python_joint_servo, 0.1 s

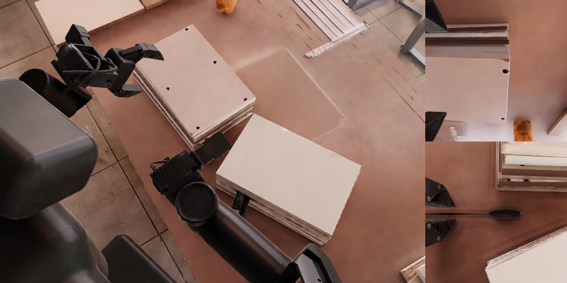R joints -54 -36 95 -121 -129 -11 -69, 295 22 17, 16 24 -96, -16 -95 -26, 17. L joints 15 26 -1 -131 111 -8 63, 442 254 105, 68 -12 -73, 71 -14 69, 103. Camera 93 -277 978, 32 29 -90, 68 -74 0
right.servo_j([-0.945, -0.630, 1.656, -2.119, -2.258, -0.197, -1.200])
right.gripper.move(0.017)
left.servo_j([0.254, 0.457, -0.026, -2.283, 1.945, -0.137, 1.103])
left.gripper.move(0.103)

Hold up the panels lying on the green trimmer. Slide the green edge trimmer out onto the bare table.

right.gripper.move(0.018)
left.servo_j([0.262, 0.458, -0.020, -2.309, 1.945, -0.152, 1.146])
